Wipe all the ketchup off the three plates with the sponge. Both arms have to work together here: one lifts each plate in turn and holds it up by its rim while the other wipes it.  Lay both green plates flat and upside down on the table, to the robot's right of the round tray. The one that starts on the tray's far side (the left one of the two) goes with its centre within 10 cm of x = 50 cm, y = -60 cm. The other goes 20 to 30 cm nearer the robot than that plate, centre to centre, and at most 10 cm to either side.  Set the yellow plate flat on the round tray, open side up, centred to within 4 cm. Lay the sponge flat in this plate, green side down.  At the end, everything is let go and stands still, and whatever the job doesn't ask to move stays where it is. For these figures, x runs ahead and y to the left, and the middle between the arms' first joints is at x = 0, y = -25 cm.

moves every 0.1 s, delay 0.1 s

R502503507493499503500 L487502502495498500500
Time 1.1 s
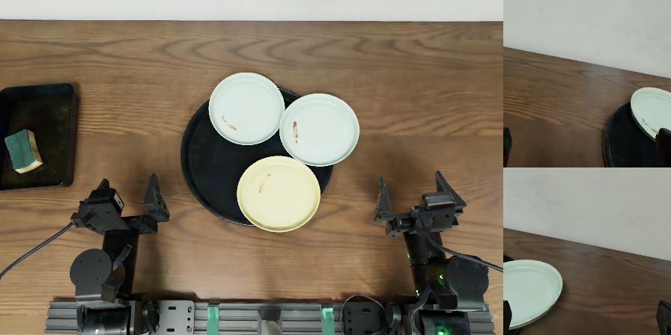C571 R568653296494505600598482506092 L443659294495512599598483507092

R503506514486498507500 L474504505491497499500
R503505519481496510493 L468502507488498499500
R501496519483494512493 L474492508490502500500
R499492520485493512493 L477489509492505501500
R498493521485493512500 L476488510492505501500
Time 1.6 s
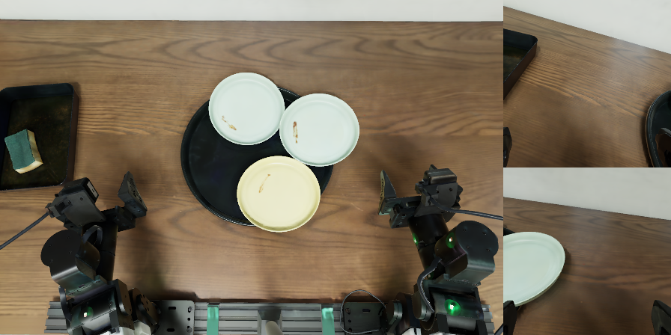C571 R570660302491532594599494511084 L427665296484533593596482523092

R497496521484493513495 L474489511492504502500
R499496521484494513500 L472488512492504502500
R500495522484494513494 L469490511491503503495
R501493523485494512500 L467490511491502503495
R501493524485495512495 L465490512491501504500
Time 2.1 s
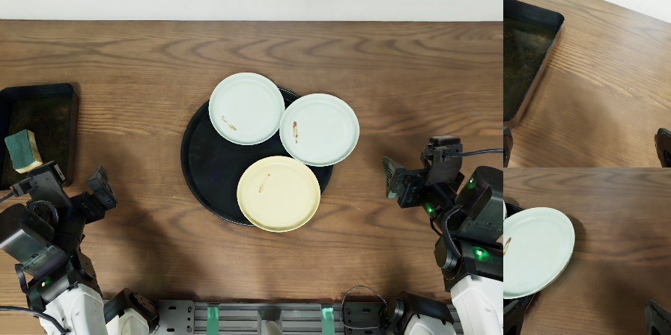C571 R571665309479558579598515515075 L413668298483552584594482530088

R501494524485495511500 L464490512491500504500
R502493525486495511495 L462491512491499504500
R503494525486495511500 L459492511490498504500
R503495525486494511494 L456494510489497505500
R504495526486494510500 L455494510488497505500
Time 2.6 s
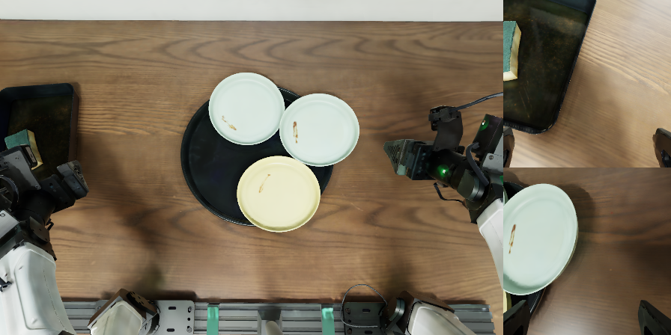C571 R572668316468574559594533511068 L401669301483565574593485534088

R504495527487494510495 L454495509488497505500
R505496528487494510500 L453495509488496505500
R505498528487494511494 L453497509488496505495
R505499528486494511500 L454498509488496505495
R501503526486495511500 L458506512488496505500
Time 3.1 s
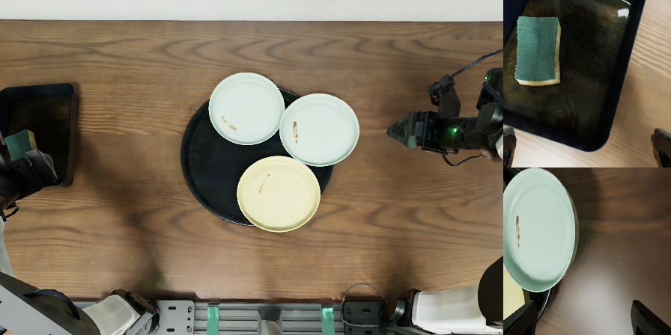C571 R573670324452583530587549502058 L383671305481580557591492541084

R498507525489495510500 L464512513488496505500
R497505519494496508500 L474510510491497504500
R491507513496497507500 L483508508494497503500
R487507510497497506500 L489504510497499504500
R485509509497498506500 L491504512498499503500
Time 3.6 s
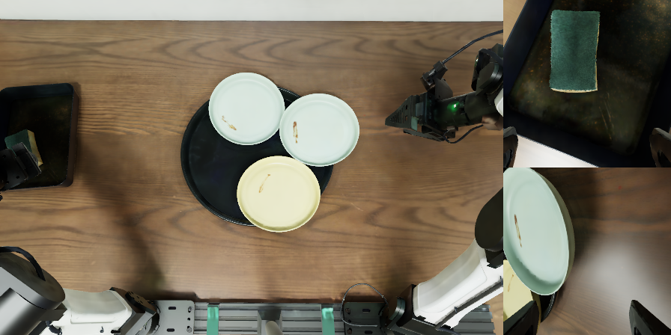C571 R574674330446582517583556496058 L375677306477586546589499546084

R485509508497498506500 L492503512498499503500
R487507507497499505500 L492501512
R489504507498499505500 L492499511
R489503507498500505500 L492499511500499502500
R490503507498500505500 L493499511
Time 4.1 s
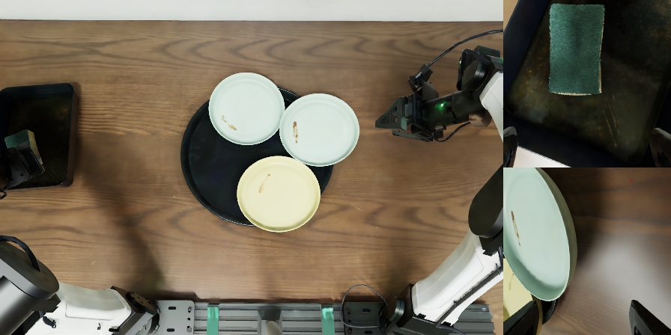C571 R570679330442581510581558496058 L374681308477587543589501547084

R490504507498500505500 L493499511
R490503506498500504500 L494499510500499502500
R492501506499500504500 L494497510
R494499506500500504500 L495495510
R495498506500501503500 L495494510
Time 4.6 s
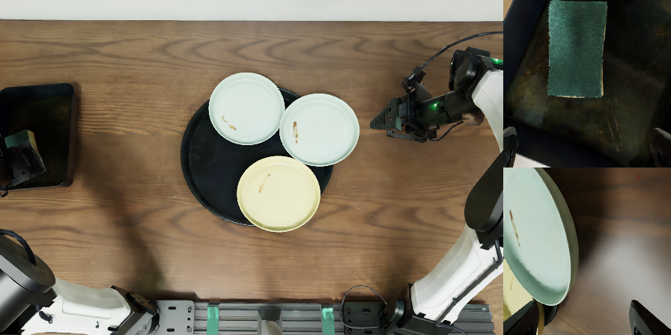C571 R568681331441581508580559495058 L373682309477588541588501547084

R495498506500501503500 L495494509
R495497505500501503500 L495494509
R496497505500500503500 L496495507
R496498504 L498497504
R497499503 L499499502
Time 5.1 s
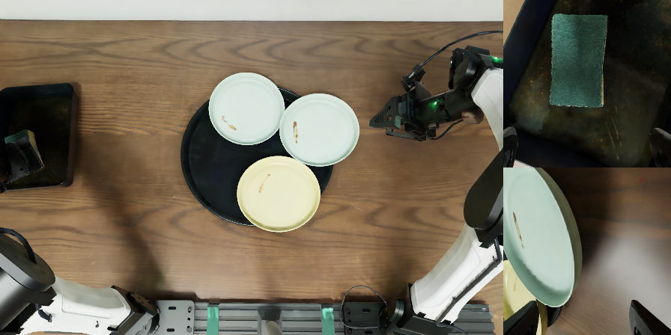C571 R567680332440580508579560494058 L372681311475587542588502547084

R498500501
hold
hold
hold
hold
R491512502502500501500 L492510508500501500487
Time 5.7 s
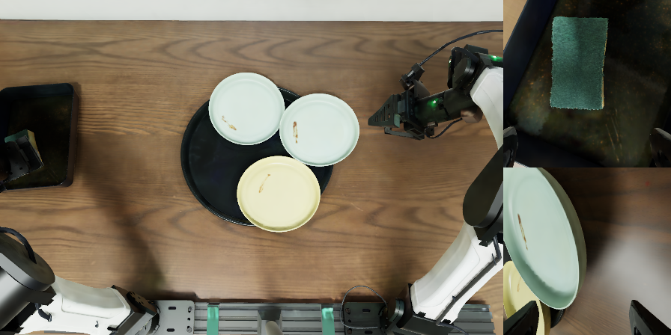C571 R567680332439579508579561494058 L372681311475587542588503547084

R483522504 L485519515500502500487
R482523499 L487520513499503499493
R484521494497501502494 L493522509
R489519496498501501494 L495517509
R490518495497501501500 L495517509
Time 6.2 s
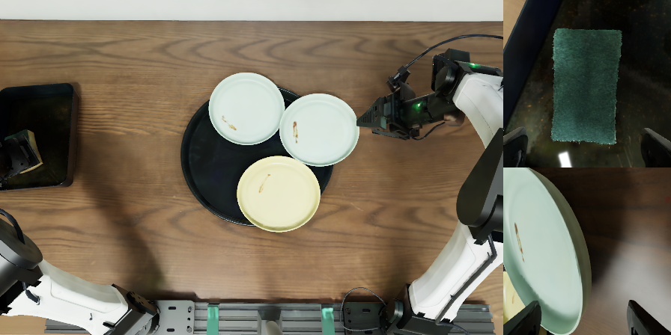C571 R561686335439578511578562497053 L366688316475587542588503547071

R492514494497501501500 L499513505
R493513494497501501486 L500511504
R494512495498501501486 L499508505
R493513495498501500493 L499509505
R493513494 L500510504
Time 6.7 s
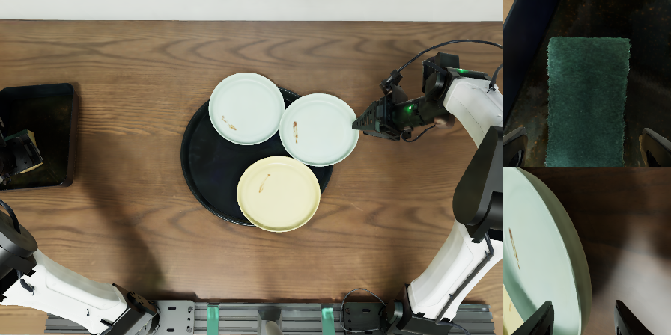C571 R559689335438578511578562497039 L366693318475587542589503546071

R494511494 L500509503
R495511494498500500488 L499508503
R494512494498500500488 L499507503
R494512494498500500494 L499507503
R495511494 L500505502
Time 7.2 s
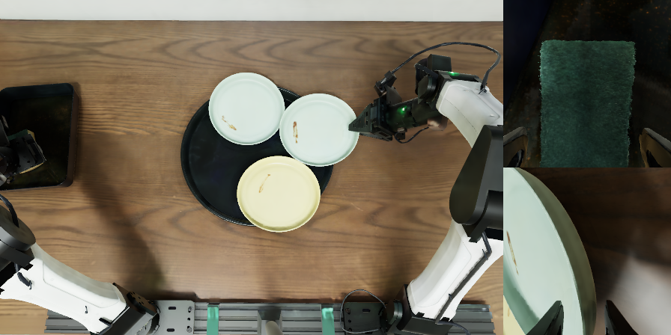C571 R556691335438578511578562497027 L365696320476587542589503546071

R498509494 L501504501
R499507494 L501502500
R500507494
R500507494
R500507494
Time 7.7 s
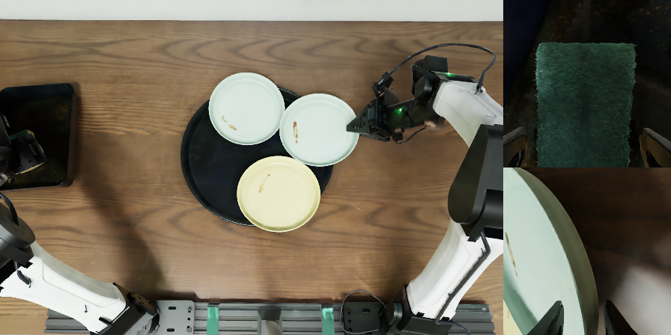C571 R556692335438578510578563496027 L365697320476587542589503546071

R500505495
R500503497
hold
hold
hold
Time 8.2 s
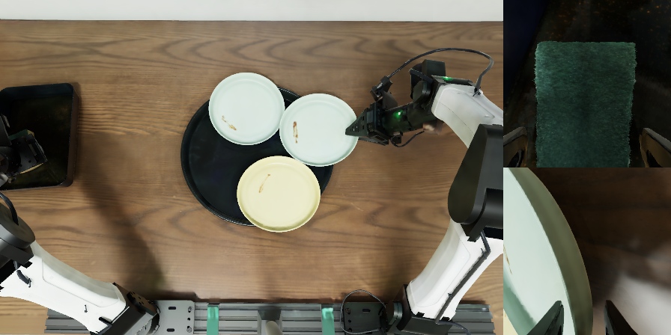C571 R555694334438578509578563495027 L365697320476587542589503546071

hold
R500500500500500500474 L501501499500500500460
R500500500500500500474 L501501499500500500460
R501500500500500500491 L501501499500500500460
R501500500500500499492 L501501499500500500460
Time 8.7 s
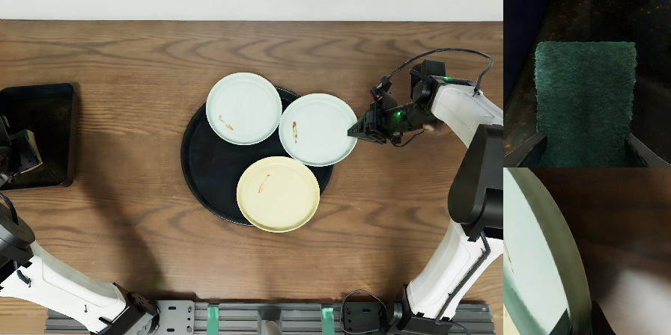C571 R555693334437577509577563495010 L365697320476587542589503546043

R501500500500500499492 L501501499500500500460
L501501499500500500460
R502495500 L504487494
R503490500 L507473489
R503489501 L506470489
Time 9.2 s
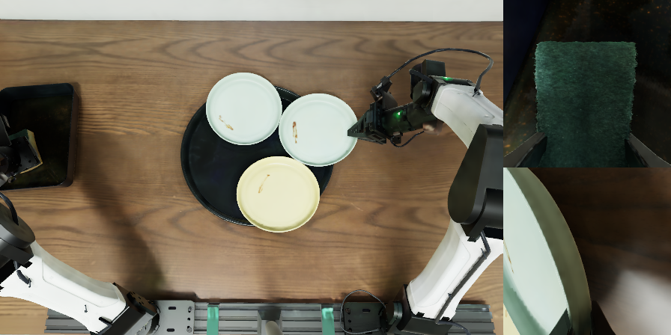C571 R555693333437577509577563495010 L365697320476588542589502546043

R504485503 L504458489
R504480504 L503451488503500503490
R504480506503500499492 L501455490503500503490
R504475508505500499492 L501451491504500504490
R503471509506500499492 L503448490504501503490
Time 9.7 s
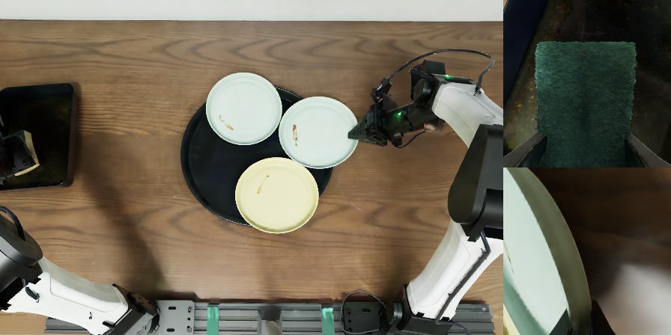C571 R555693331438578506578563492010 L370687316479590539589502545043

R503470510506500499492 L500450492505501504490
R501465510508500500492 L505446498507504506490
R498461510510500500492 L516448499508508505490
R497461510510500500492 L521452499507509505490
R491462508511500500492 L530461503508513505490
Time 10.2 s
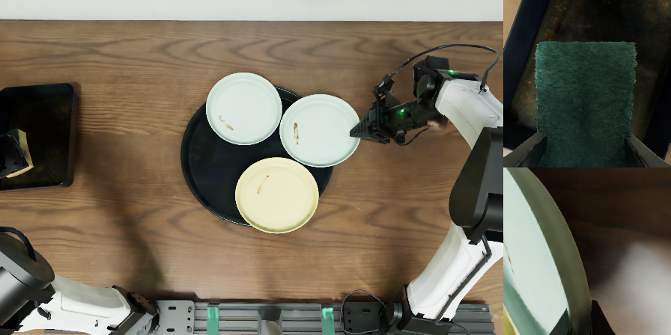C571 R556688332438578507578562493010 L374673311478589541591503541043

R485465506511500500492 L541473506507516503490
R480467502510500501492 L547484505505518501490
R477470500509500501492 L548487506505519501490
R477473499509501501492 L548486505506519501490
R477474499509501502492 L546486505506518502490
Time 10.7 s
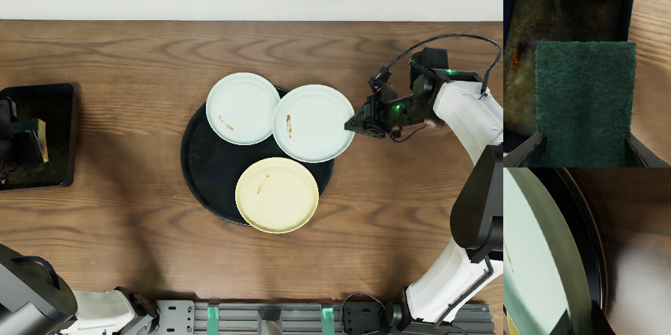C571 R549682332439578513579562499010 L388668314484586548597505524043

R477474498509501502492 L546485506506518502490
R477474498509501501492 L547485506506518502490
R478475497509501501492 L545486505506518501490
R478474497509501501492 L546487504506518501490
R478474497509501501492 L547487504506518501490
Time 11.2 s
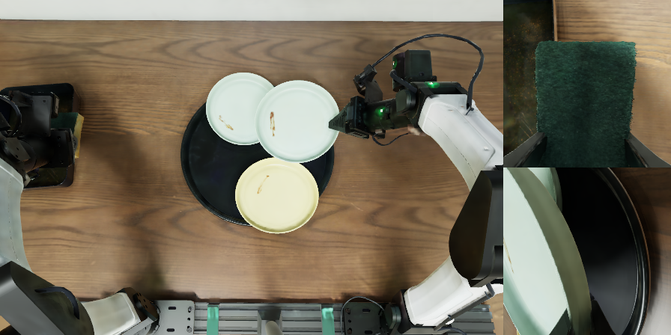C571 R539677331439576521578562507010 L407666317494584553600507499043

R479475498508501501492 L546488504506518501490
R486479499506501501492 L545487505507518501490
R494483500504502501492 L546487504506518501490
R500486501504502501492 L545488503506517501490
R500485501504501501492 L546488503506517501490
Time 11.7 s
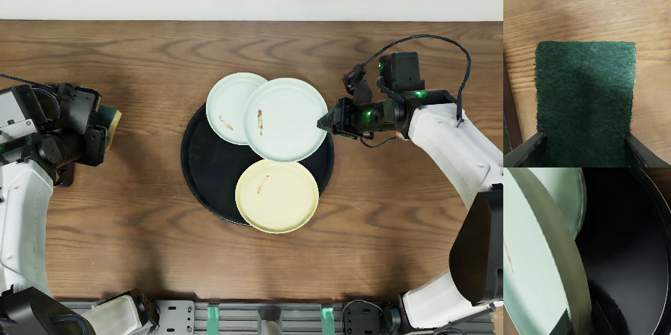C571 R534675330439575524578561509010 L423664320504582556597510478043

R499484501504500501492 L546489502505518500490
R499483502505500501492 L544489502505517500490
R499485502504500501492 L544489502505517500490
R499491501 L545487502506518500490
R499496501 L543487502506517500490
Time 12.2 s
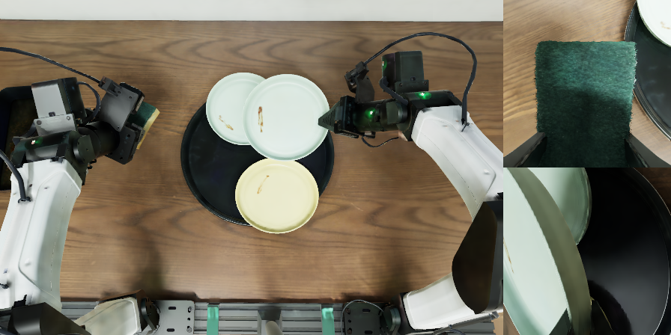C571 R534671330438574527578561510010 L442663323516581556588513455043

L544486503506517500490
L545485504506517500490
L543485505506517500490
L542484508506517500490
L543484510506518500490
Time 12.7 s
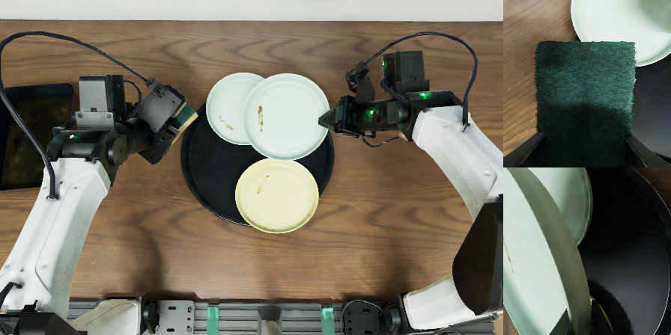C571 R534671330438574527578561510010 L458662323526580554577516439043

L540485509506517500490
L541486507506518500490
L544486506506520500490
L538487505506517499490
L538487505506518499490
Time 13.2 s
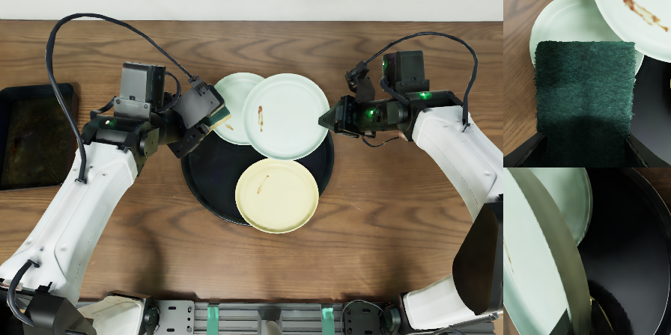C571 R534671330438574527578561510010 L476661326537579549559521422043

L541488504506520499490
L536487504505518499490
L537488503505518499490
L535487503505518499490
L536489501504518499490
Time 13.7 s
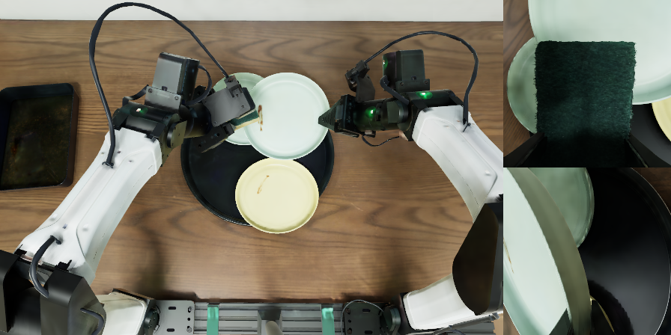C571 R534671331438574528578562510010 L488661327544578544542525413043

L525490500503513498490
L521490500503511498490
L519489501503510498490
L521489501502510498490
L519490500502509498490
